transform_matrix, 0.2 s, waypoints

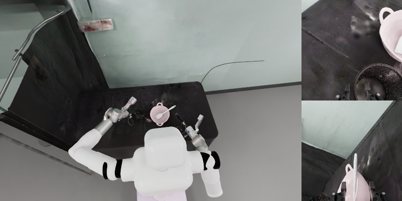R 433 -207 94, 91 41 -10, 13 -49 -86, 42. L 503 137 89, 47 -53 -70, -75 -66 0, 28. Camera -146 47 1271, 53 -3 -84, -8 -100 -1
right matrix: 0.404 0.130 0.905 0.433 -0.769 -0.488 0.413 -0.207 0.496 -0.863 -0.098 0.094; gripper: 0.042
left matrix: 0.470 -0.747 0.470 0.503 -0.525 -0.665 -0.531 0.137 0.709 0.003 -0.705 0.089; gripper: 0.028

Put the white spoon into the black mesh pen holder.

right matrix: 0.406 0.129 0.905 0.433 -0.767 -0.490 0.414 -0.207 0.496 -0.862 -0.100 0.094
left matrix: 0.460 -0.747 0.480 0.507 -0.517 -0.665 -0.539 0.136 0.722 0.000 -0.692 0.094; gripper: 0.034
